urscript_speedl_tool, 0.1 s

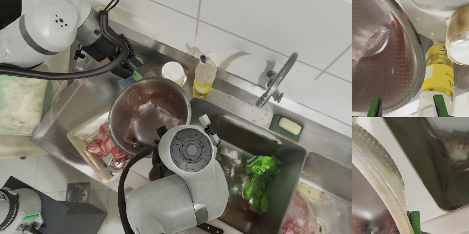R -21 708 175, -13 96 25, 48 28 -83, 4. L -115 646 402, 55 82 -15, -2 20 98, 50. Camera 1176, 0 93 36, 100 0 0

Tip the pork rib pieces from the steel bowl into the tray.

speedl(in_tool([0.136, 0.183, -0.011, 0.03, -0.18, 0.22]), a=5) # right
rq_move(255) # right
speedl(in_tool([-0.116, -0.069, 0.042, 0.09, 0.34, 0.00]), a=5) # left
rq_move(114) # left
